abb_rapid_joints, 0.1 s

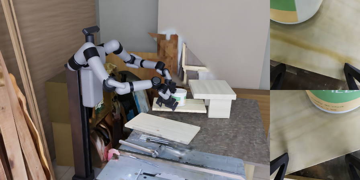R joints -38 12 -36 -79 -15 44 -76, 535 18 63, -7 52 -85, 97 -15 -17, 90. L joints -21 51 -18 -108 9 50 -66, 492 215 60, 12 -50 -86, -85 -50 17, 90. Camera 901 -1661 815, -31 88 -34, 94 34 0
T_ROB_R: MoveAbsJ [-38.3,11.5,-35.9,-79.1,-14.6,43.6,-75.6], vmax, fine, tool0;
T_ROB_R: g_MoveTo 90.0;
T_ROB_L: MoveAbsJ [-21.1,51.3,-18.3,-107.6,8.6,49.9,-65.9], vmax, fine, tool0;
T_ROB_L: g_MoveTo 90.0;

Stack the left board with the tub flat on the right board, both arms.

T_ROB_R: MoveAbsJ [-38.2,10.1,-36.2,-80.5,-13.5,42.9,-76.5], vmax, fine, tool0;
T_ROB_L: MoveAbsJ [-21.8,50.1,-18.4,-108.8,9.7,48.5,-67.1], vmax, fine, tool0;
